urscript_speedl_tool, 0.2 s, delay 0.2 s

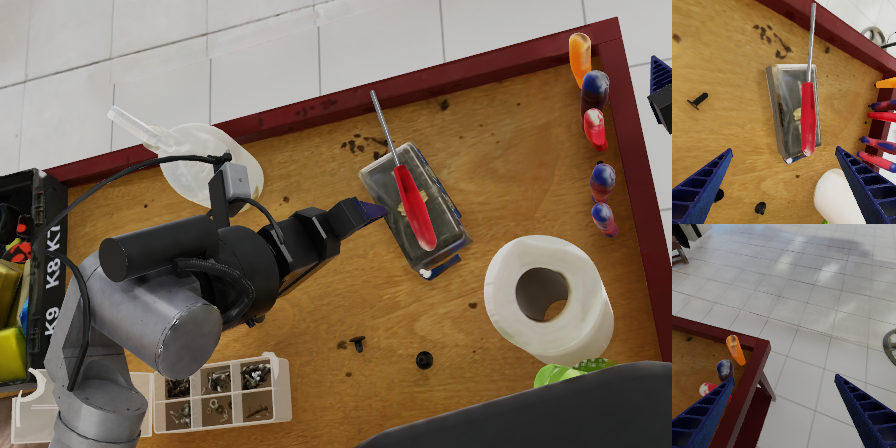R 65 695 336, -32 58 75, 92 0 40, 103. L -307 756 200, 28 86 43, 84 -43 33, 103. Camera 860, -38 89 25, 92 39 0

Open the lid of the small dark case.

speedl(in_tool([0.000, 0.000, 0.000, 0.00, 0.00, 0.00]), a=5) # right
rq_move(0) # right
speedl(in_tool([-0.003, 0.084, 0.069, 0.60, -0.28, 0.17]), a=5) # left
rq_move(0) # left
